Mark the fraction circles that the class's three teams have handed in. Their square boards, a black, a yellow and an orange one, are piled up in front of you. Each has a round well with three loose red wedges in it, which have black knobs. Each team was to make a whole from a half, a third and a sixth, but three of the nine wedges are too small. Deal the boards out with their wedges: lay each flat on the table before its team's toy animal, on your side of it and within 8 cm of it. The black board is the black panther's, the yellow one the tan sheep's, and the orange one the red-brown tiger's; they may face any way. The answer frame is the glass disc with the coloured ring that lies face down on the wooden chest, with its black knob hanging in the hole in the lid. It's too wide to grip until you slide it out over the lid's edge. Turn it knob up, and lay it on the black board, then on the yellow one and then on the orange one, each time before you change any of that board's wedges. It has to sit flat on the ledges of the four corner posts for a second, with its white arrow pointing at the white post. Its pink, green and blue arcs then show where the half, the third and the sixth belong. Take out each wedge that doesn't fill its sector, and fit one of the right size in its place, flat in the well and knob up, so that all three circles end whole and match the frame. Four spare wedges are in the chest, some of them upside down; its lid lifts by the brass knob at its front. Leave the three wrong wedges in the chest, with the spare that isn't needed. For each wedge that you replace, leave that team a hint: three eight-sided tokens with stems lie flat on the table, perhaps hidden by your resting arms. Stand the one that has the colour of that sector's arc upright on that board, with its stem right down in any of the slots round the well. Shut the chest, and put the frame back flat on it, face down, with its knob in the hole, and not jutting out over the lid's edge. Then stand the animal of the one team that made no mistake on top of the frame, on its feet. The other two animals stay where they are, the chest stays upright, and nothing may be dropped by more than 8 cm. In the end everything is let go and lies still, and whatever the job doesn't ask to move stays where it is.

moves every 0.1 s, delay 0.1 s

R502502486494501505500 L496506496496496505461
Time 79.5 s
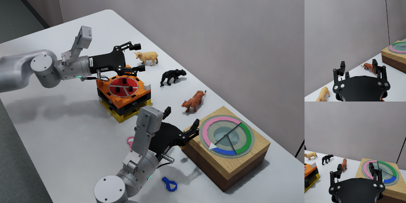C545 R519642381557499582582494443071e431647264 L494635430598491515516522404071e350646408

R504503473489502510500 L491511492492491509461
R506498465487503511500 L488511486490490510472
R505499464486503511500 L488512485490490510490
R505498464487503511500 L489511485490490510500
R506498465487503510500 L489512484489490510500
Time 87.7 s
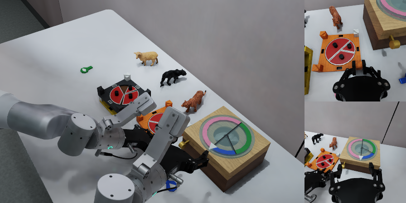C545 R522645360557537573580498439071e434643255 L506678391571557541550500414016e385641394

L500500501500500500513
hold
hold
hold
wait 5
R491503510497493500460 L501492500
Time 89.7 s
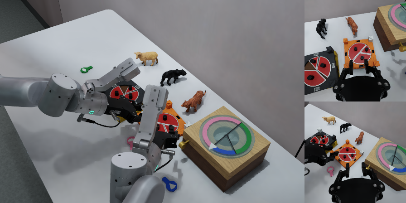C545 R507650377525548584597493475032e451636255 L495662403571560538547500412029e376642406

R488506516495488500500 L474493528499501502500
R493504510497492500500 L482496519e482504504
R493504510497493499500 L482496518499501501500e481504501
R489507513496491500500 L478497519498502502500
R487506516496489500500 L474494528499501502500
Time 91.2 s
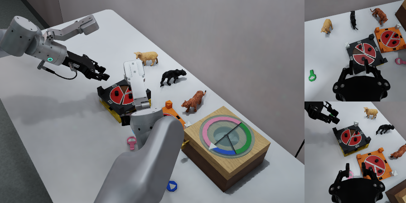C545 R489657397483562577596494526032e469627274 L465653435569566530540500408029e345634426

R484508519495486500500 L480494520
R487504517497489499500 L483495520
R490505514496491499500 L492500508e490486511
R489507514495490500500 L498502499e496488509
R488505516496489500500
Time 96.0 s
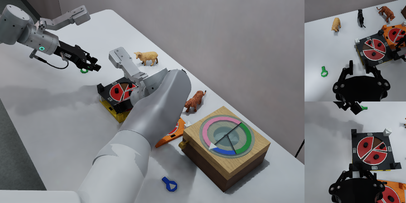C545 R476666413454571553576500565016e478612303 L458651442568567529539501408029e338623435

R513481482e512487476 Le499495504
R514487479500502499490 L505506493498499502500e512504500
R515489475500503500490 L510511486498497505500
R520488470500504500490 L515514479496495505500
R510492483 L512508484497497502500
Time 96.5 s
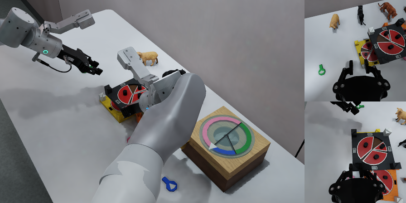C545 R484658402457571556579500561016e482608291 L460654439564571530542501409029e343626434

R510492483501501500490 L513510482497497503500
R513491477501502501490e505488477 L516516479496494506500e534509491
R521489470500504500490e505485471 L521519469494494507500e542509488
R514493481 L515510481497497504500
R511492482501502500490 L515511481497496504500
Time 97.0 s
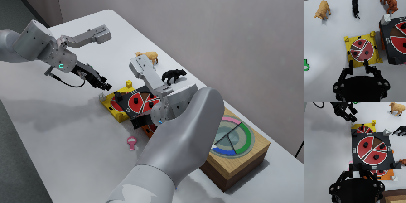C545 R492655390460571557582500557016e484604280 L467660429555578531550500413029e358630430

R513490477501502501490 L516517479496493506500
R521490470500504500490 L520517475497494507500
R512492483 L513505493501497504500
R511492483e501488484 L512502494501498503500
R511491479501501500490e500486482 L510508489499496504500e527477503
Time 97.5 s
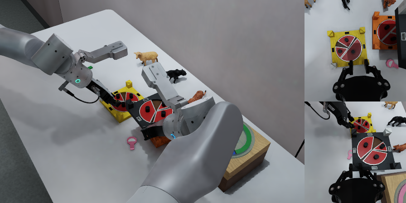C545 R498652380462571559584500554016e484601271 L473667419545584530557499418029e374618436

R518492476500503499490 L511509488499496504500e528478500
R512493482501502500490 L511505492500497502500
R505495491 L507502496
R506495492500501500490 L502502498
R505495492e500491493 Le505482507
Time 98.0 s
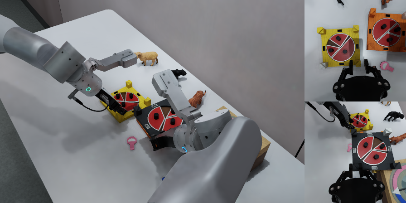C545 R504650371463571560586500552016e483597265 L477670414540587530561500421029e383611435

R507494491501502500490e500489492 Le506477508
R507496493 L501497506
R505497494 L501498504
R503496495 L499501501
R505496494 L498502501e505481505
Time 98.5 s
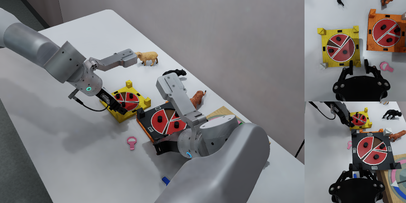C545 R506648367464571561586500551016e483594262 L477670414540586531561500421029e385607437

R505496494500501500490 Le506478506
R504497497e501491497 L501497504
R502497499e501492498
R502498500
R502498500
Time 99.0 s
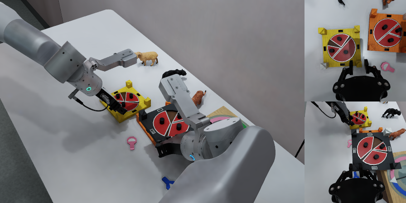C545 R507648365464571561586501550016e483592261 L477671415540586531561500421029e386602438

hold
hold
hold
hold
hold
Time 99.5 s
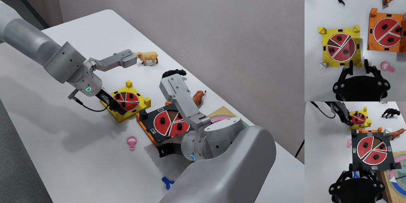C545 R507648365465571561587500550016e483592261 L477671415540587531561500421029e386602438

L500506499
L499510498500501500500
L498513498
L498511499e502495500
L499508500e503492501
L500505501
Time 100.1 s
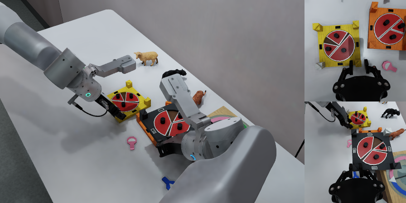C545 R507647365465571561587500550016e483592261 L476675414540587530560500420029e386602438

L501506501
L500508500500501500500
L499508500
L499505501e502496500
L499503501e503496500
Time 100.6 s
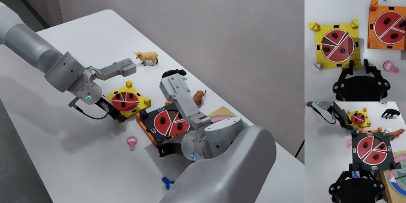C545 R507647365465571561587500550016e483592261 L477678414540587529560499420029e387601438

L501500502
hold
L501500501500500500471
L501500500500500500471
L500500500500500500481
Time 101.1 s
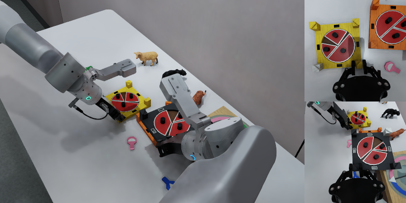C545 R507647365465571561587500550016e483592261 L477678414540587529560500420018e387600438

L500500500500500500485
L500500500500500500485
L500500500500500500485
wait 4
L501497500
L501493501
L502488501
L503484501
L497483509500507500490
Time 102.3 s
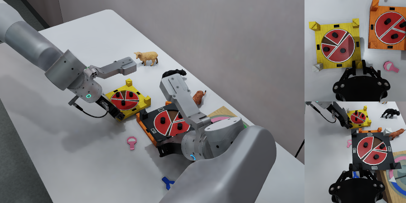C545 R507647365465571561587500550016e483592261 L477676414540587529560500420016e386599439

L491483517500514500490
L488487527501517499490
L487492529501518499490
L486497530500518500490
L487498531500518500490
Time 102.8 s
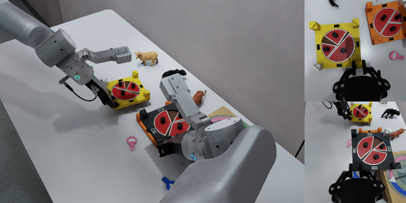C545 R507647365465571561587500550016e483592261 L472671422546587516534499406016e374592446

L487499531501517499490
L487499532501517499490
L486499531501518500490
L487499532501517500490
L487499531501517500490
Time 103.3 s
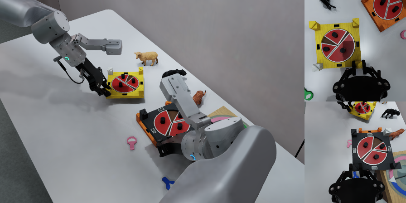C545 R507647365465571561587500550016e483592261 L466671434549587499499499400016e361587450

L487499531501518500490
L488498531500518500490
L489498531500517500490
L489499531501518499490
L489499530501518499490
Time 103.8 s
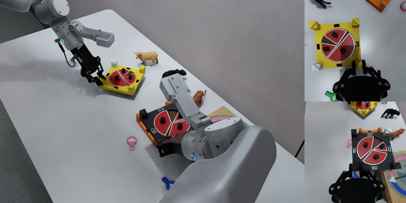C545 R507647365465571561587500550016e483592261 L459672447546587481465498406016e357582451

L488500530501518500490
L489500529501518500490
L489501529501518500490e515508498
L490502526501516500490e517511497
L494504517500510500490
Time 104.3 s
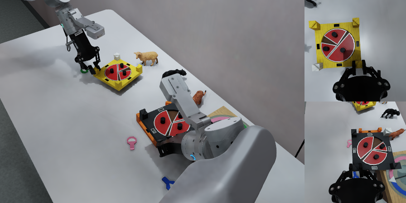C545 R507647365465571561587500550016e483592261 L453672460537587467435499424016e362582450

L496507512500508500490
L496508509500508500490
L495509509500506500490
L496507508500505500490
L497506507500504500490
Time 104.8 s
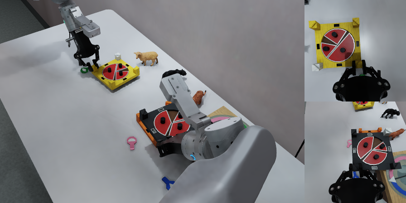C545 R507647365465571561587500550016e483592261 L450675466533587462425500434016e368586449

L499506503
L499507499
L500505498
L501504499
L502504500e508499498
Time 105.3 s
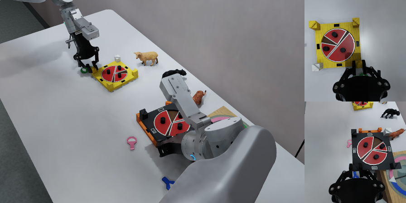C545 R507647365465571561587500550016e483592261 L449677467531587462423499436016e371588448

L502503501e507499498
L500500502
L500500501500500501515
L499500501500500501515
L500500500500500500513
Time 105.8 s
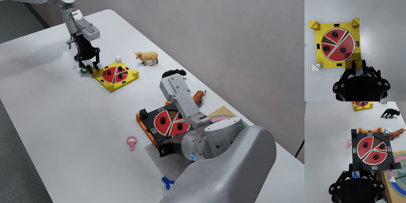C545 R507647365465571561587500550016e483592261 L450678467531587461423499436021e373588447

hold
hold
hold
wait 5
R494505513 L501493501
R489510526 L502485502
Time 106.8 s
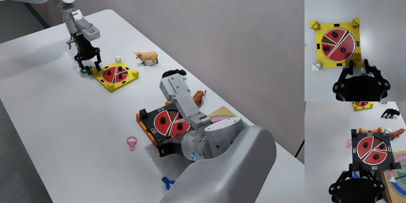C545 R507647366465571561587500549016e483592262 L449678467531587461423499436029e372587448

R482513534 L500480500500496499500
R483514532 L498479498500491498500
R484514530 L496480497500490497500
R484514531 L497482497500490497500
R484515532 L497484497499489497500
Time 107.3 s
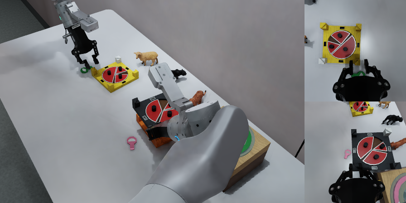C545 R501652381465571562587500549016e485596272 L449670466537586465431501427029e363581450

R484514531 L498484497499489497500
R485514530 L498484497499489497500
R485514531 L499484496499489496500
R484514531 L498486497499489496500
R484514531 L498487497499489497500
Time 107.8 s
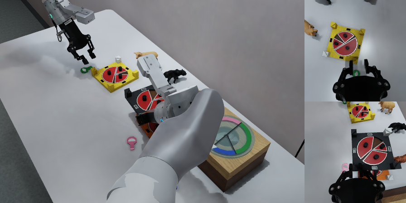C545 R494658397465571562587500549016e485600284 L448663465548584473447502415029e350578451

R485515531 L498486496500489497500
R485515530 L498486496500489497500
R485517529 L498486496499488496500
R486519527 L498487497499489497500
R488518523 L498489497499491497500
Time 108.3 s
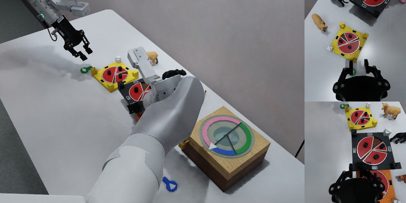C545 R488665413465571562587500549016e483603298 L447658463556581483467504406029e339577450

R491513515 L499491498500494498500
R494513509 L499496498
R496515506 L501497499
R496516505 L501498500
R496513504
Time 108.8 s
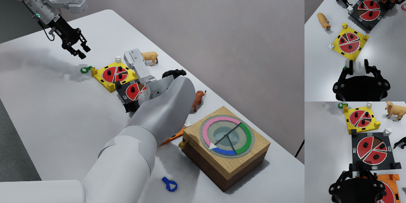C545 R485671419465571561587500549016e480606306 L446656463559580487473504404029e335577450

R496511504
R496508503
R496508501
R497508499
R497507499
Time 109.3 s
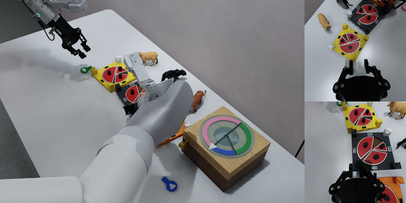C545 R485675420465571561587500549016e478608308 L446655463559580487473504404029e335577450

R497506500
R498506502
R497505501
R497503500
R497502500500500500514
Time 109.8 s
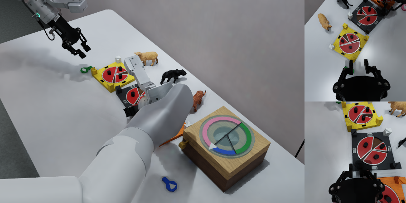C545 R485677420465571562587500549016e478608308 L446655463559580487473504404029e335577450

R497502500500500500514
R497502500500499500512
R498503499
R498502499
R497502499
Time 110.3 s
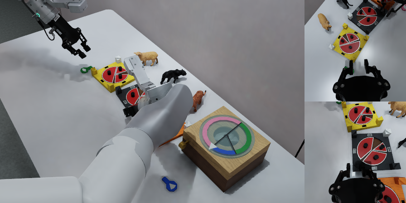C545 R485677420465570562587500549028e478609308 L446655463559580487473504404029e335577450

R498501500
hold
hold
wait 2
R501492501
R501485502
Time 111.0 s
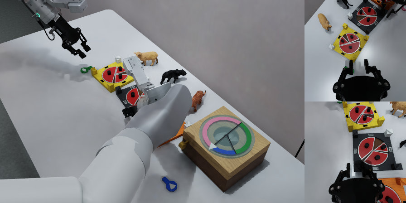C545 R484677420465571561587500550028e478608308 L446655463559580487473504404029e335577450

R504468499500503500500
R506456494501505500500
R517456488501511499500
R524463483501516500500
R528475479501519500540
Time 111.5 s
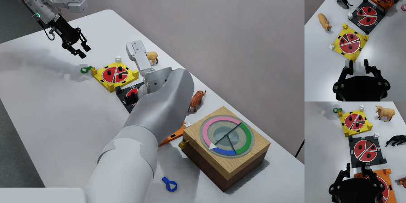C545 R489662417473571564592500539028e482604299 L446655463559580487473504404029e335577450

R527485479501519500540
R525493479500518501530
R526494479500519501511
R527494478501519500500e493516476
R526494478501519500500
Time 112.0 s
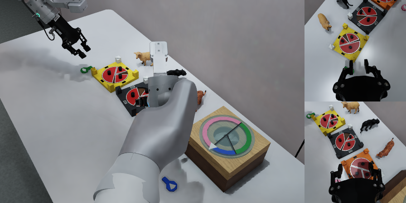C545 R504656406497572570600500505069e483607285 L446655463559580487473504404029e335577450

R526495478500519501500
R526494478500519501500
R527494478501519500500
R527495478501519500500
R527495478500520501500
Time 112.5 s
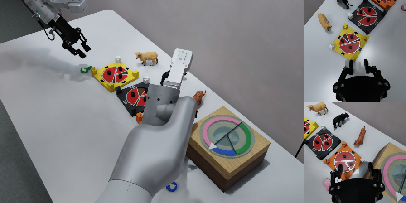C545 R518654395521571567595499470069e479615277 L446655463559580487473504404029e335577450

R527494479500520501500
R525494481501519500500e496506497
R526495480501519500500e499501497
R517496486500511499500
R514496489501509500500
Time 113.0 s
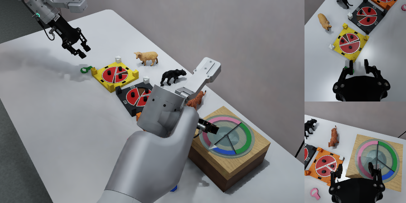C545 R532652385542572556580499440069e475620276 L446655463559580487473504404029e335577450

R516497488500511501500
R517496488500511501500e502498501
R510497493501507500500e504493497
R510497492500506499500
R509498492499506500500
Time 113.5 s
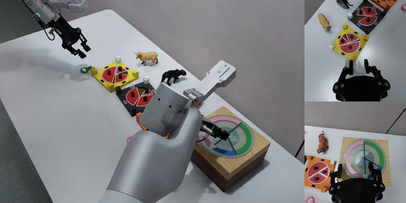C545 R538651380550572549570500428069e475620276 L446655463559580487473504404029e335577450

R509497494500506500500
R508497495501505500500
R506498495501504500500e504493497
R506499495500504500500e505492497
R509498493499504499500
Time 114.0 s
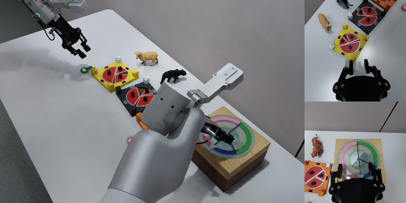C545 R542650377554572544563500423069e476619277 L446655463559580487473504404029e335577450

R507498495500504500500
R503499497
hold
hold
hold
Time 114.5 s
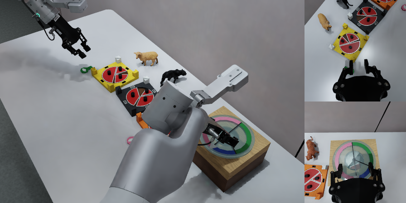C545 R544650376556572541560499420069e477618278 L446655463559580487473504404029e335577450

R512500510500500501500
R523502519499499502500
R520501515
R522502514498500501500
R526505518498500502500
R529505522498500503500
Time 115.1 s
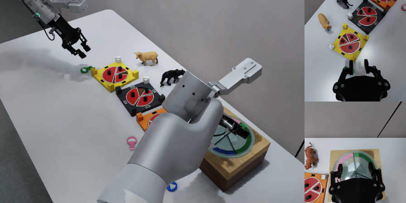C545 R553651384553574541561500421069e479614287 L446655463559580487473504404029e335577450

R519502511
R517507509
R520516512498500501500
R512514508e502486519
R505507500
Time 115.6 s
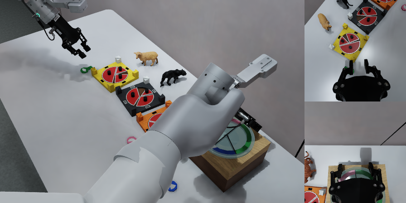C545 R562656391551576540562501421069e481607301 L446655463559580487473504404029e335577450

R503505497
R503505497
R502505498
R501506500
R496505497
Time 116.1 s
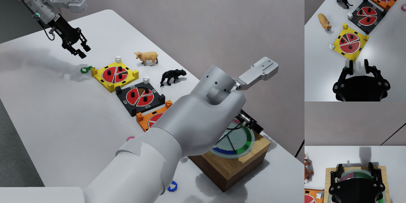C545 R563658391551576539561500421069e481605302 L446655463559580487473504404029e335577450

R492503493
R489503490
R488504489
R489504491
R491504492
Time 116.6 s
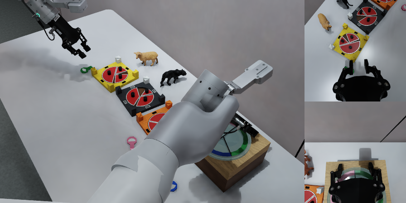C545 R559658389552576540561500421069e481608297 L446655463559580487473504404029e335577450

R494504494
R497504496
R496489495501500500500
R493473492502500498500
R485474486506500492460
